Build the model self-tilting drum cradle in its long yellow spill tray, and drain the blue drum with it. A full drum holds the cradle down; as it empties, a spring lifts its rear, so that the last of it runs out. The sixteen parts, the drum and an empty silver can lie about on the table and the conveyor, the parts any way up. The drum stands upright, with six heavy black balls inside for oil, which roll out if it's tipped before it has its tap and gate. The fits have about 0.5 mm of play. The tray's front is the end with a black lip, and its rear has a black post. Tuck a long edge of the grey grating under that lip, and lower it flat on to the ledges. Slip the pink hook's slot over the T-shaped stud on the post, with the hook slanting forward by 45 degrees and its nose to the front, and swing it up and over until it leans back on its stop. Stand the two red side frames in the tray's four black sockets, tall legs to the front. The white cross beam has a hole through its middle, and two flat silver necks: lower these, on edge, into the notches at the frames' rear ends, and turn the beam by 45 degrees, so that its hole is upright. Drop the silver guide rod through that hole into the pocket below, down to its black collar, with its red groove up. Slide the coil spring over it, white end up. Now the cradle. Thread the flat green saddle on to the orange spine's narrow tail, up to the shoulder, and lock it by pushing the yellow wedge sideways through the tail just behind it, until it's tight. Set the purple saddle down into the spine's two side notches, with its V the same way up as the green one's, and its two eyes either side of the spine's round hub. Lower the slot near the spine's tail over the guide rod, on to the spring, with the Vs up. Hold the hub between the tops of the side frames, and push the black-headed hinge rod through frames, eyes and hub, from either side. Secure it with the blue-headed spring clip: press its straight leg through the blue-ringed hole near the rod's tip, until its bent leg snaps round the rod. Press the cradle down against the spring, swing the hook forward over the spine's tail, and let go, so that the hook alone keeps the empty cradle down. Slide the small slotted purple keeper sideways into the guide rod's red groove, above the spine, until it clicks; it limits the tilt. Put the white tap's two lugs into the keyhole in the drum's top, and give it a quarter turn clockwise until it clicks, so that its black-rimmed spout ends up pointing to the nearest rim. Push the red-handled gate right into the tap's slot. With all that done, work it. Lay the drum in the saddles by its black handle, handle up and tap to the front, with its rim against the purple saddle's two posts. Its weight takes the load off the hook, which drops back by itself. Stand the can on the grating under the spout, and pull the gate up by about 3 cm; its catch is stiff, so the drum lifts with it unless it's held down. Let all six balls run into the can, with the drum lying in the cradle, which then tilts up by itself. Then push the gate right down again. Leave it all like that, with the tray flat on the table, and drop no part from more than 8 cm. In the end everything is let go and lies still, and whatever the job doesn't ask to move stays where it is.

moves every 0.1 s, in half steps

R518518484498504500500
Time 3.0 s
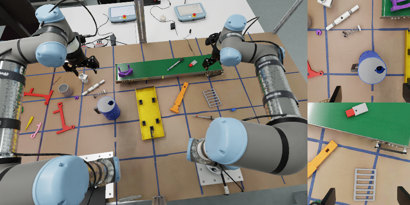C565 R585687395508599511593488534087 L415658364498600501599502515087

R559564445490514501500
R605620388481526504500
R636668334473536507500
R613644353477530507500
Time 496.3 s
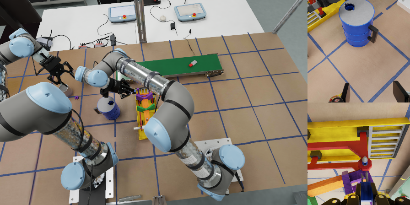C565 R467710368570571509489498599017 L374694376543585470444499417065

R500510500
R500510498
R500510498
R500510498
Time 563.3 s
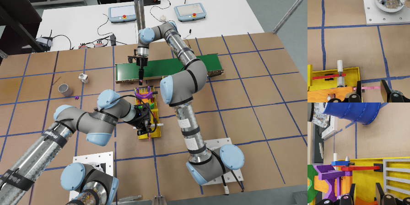C565 R474722388490559420492580560032 L492694304545589492504490401031

L504630386518490520500
L498628383520488517500
L494604403519488512500
L492570433513492508500
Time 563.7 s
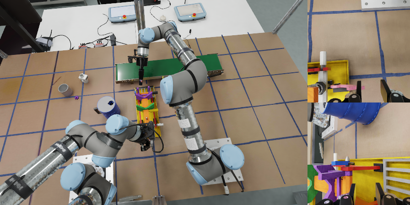C565 R474722388490559420492580560032 L493709291539592501508497400031

L495542459507494505500
L497520479
L499510490
L499504496
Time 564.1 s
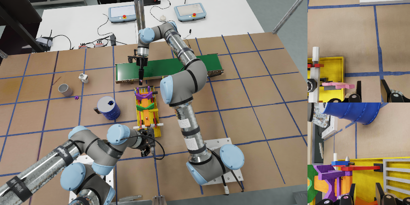C565 R474722388490559420492580560032 L492712287537593504510500401031

hold
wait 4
R506482497503496504500
R522436487510486513500
R542378469519472525500
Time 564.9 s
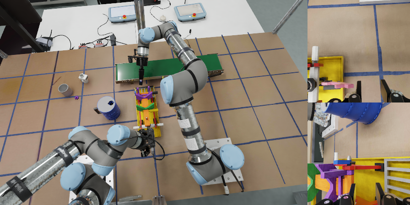C565 R475719387490560420489579561032 L492713287537593504510500401031

R562328453528458536500
R572310440531452540500
R565334444528456536500
R548382456519468525500
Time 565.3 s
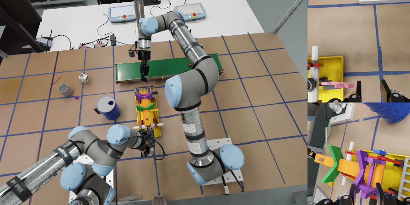C565 R482699381494567426467568565032 L492713287537593504510500401031

R530428471512480516500
R516462484505490507500
R509480493503494504500
R504490497
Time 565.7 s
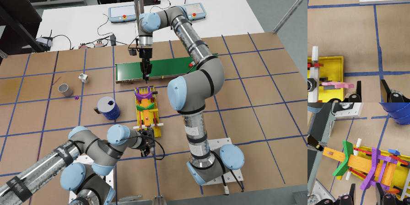C565 R485692379496570429460564565032 L492713287537593504510500401031

R502494498
R502496498
hold
hold
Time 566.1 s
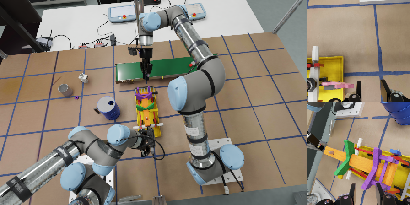C565 R485692379496570429459564565032 L492713287537593504510500401031

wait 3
R498502500502498500500
R495504491505490507500
R493508479512476516500
R488512464521460527500
R484514450530444538500
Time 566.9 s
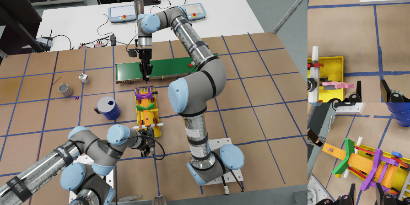C565 R485693377497573432450558564032 L492713287537593504511500401031

R484518436537428545500
R483522423542416552500
R484524415544406554500
R487526410546400552500
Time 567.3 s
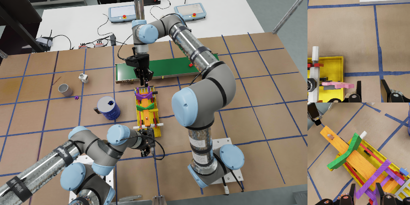C565 R483695370501582443425538554032 L492713287537593504511500401031

R492528406544396550500
R497528407543398546500
R501526411541404541500
R504524420536414535500
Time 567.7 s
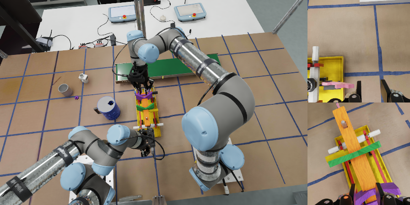C565 R482698358503593462402511517032 L492713287537593504511500401031

R504520432531428528500
R504514450522446519500
R502510466515466512500
R502506480507480505500
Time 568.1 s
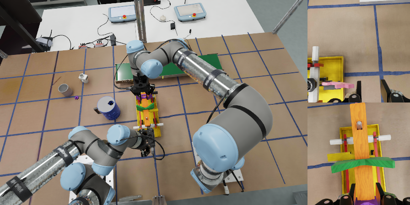C565 R483700351502596473400501493032 L492713287537593504511500401031

R501502490504490502500
R501502494
hold
hold
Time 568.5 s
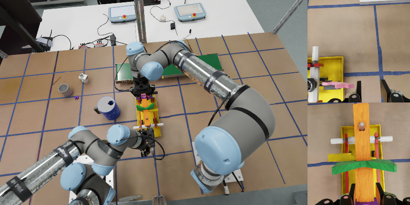C565 R483701350503597474400500490032 L492713287537593504511500401031

hold
hold
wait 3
R500510498500500500468 L500500500500500500468
R501522494500500500468 L500500500500500500468
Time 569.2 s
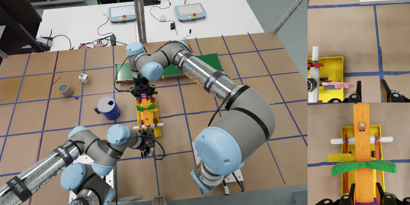C565 R483701350503597474401500490032 L492713287537593504511500401031

R501534490500500500468 L500500500500500500468
R501542488
R502546486500500500482 L500500500500500500480
R500548486
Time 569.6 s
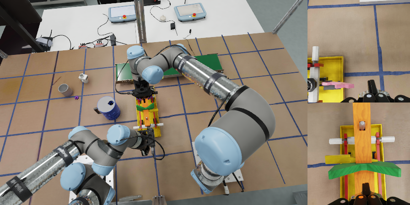C565 R483705349503597475401500489000 L492713287537593504511500401000

R500548486
R500542488
R501540488
R501538490
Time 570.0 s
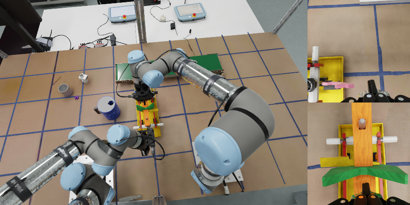C565 R483710347503597475401500489000 L492713287537593504511500401000

R501532490
R501528490
R501524488
R500520486
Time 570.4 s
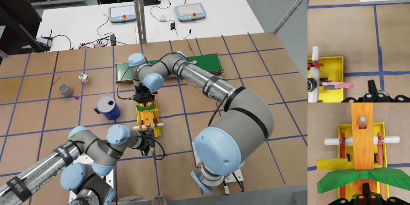C565 R483714346503597475401500489000 L492713287537593504511500401000

R500516484
R500514484
R502516480
R503518478
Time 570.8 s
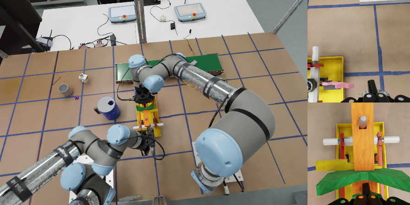C565 R483714345502597476401499490000 L492713287537593504511500401000

R505520478
R505524478
R504526480 L500506502
R500500500500500500500 L500500500
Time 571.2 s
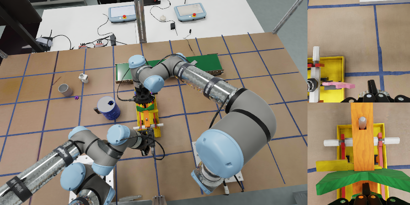C565 R483714345502597475401500490000 L492713287537593504510500401000

R500500500
R502496500
R502496500
R502486500
R502486502
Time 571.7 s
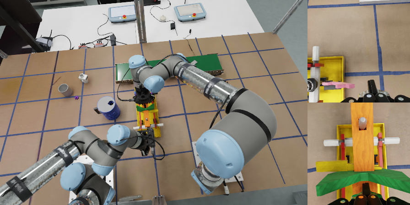C565 R483714344502597476401499489000 L492713287537593504510500401000

R500488502
R500490502
R500494502
R500496502
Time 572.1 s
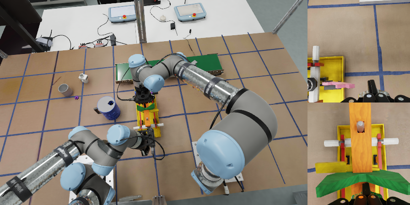C565 R483712344502597476401499489000 L492713287537593504510500401000

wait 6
R502490498
R507478495
R507474495
R508474485
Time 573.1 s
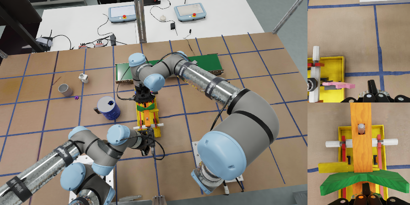C565 R484710344502597476401499490000 L492713287537593504511500401000

R507478475
R508482465
R507486461
R507490457
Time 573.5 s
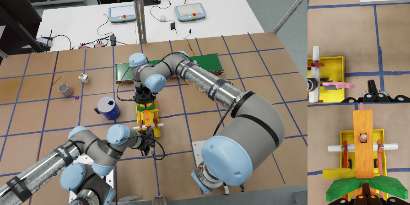C565 R485707341502597476401499490000 L492712287537593504511500401000

R505494456
R505496458
R505498462
R504500464
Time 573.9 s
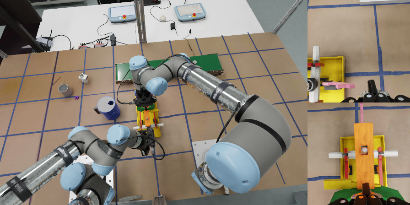C565 R486707337502597476401499490000 L492713287537593504511500401000

R504502466
R504502468
R503504472
R501504476
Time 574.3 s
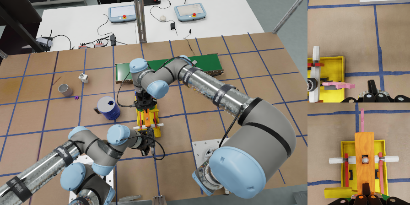C565 R486707333502597476401499490000 L492713287537593504511500401000

R501504478
R500504480
R500504480
R502504482
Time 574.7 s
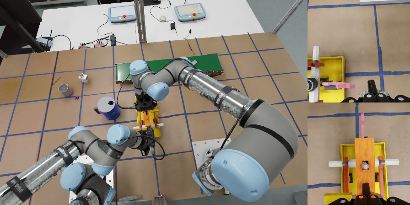C565 R486707331502597476401499490000 L492713287537593504511500401000

R502504482
R502502484
R500502486
R500502488
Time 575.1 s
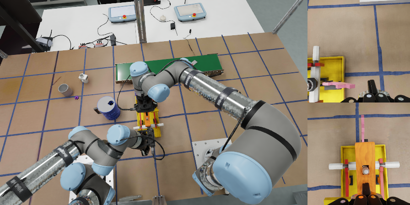C565 R487707329502597476401499490000 L492713287537593504511500401000

R500502488
R500502488
R501502488
R501502490
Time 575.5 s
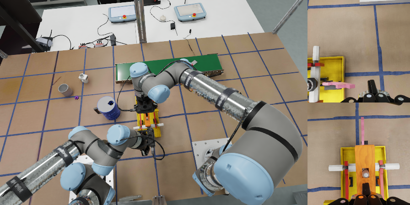C565 R487707328502597476401499490000 L492713287537593504511500401000

R501502490
R499502490
R499502492
R499500492
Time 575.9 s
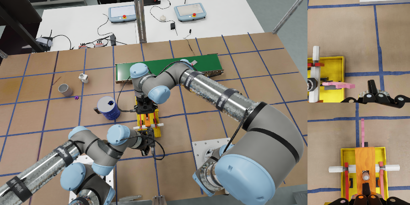C565 R487707327502597476401499490000 L492713287537593504511500401000

R499500492
R501500492
R501500492
R501502490
R501502492
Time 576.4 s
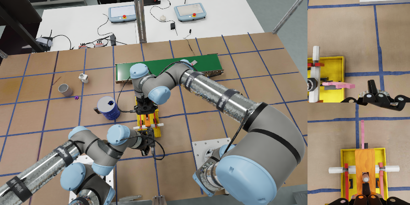C565 R487707327502597476401499490000 L492713287537593504511500401000

R501502492
R501502494
R499502496
R499502496
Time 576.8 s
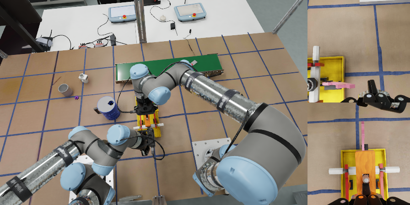C565 R487707326502597476401499490000 L492713287537593504511500401000

hold
hold
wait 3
R498500514
R497500526
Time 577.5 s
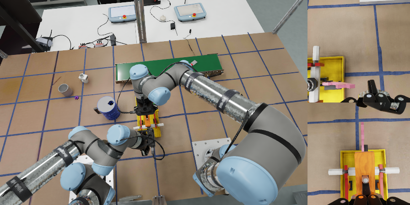C565 R487707326502597476401499489000 L492713287537593504511500401000

R495498538
R497496544
R496496546
R496498548
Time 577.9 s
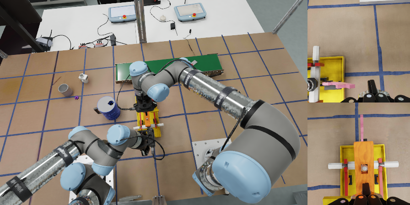C565 R486707330502597476401499489000 L492713287537593504511500401000

R496498550
R496498548
R496502548
R496504546
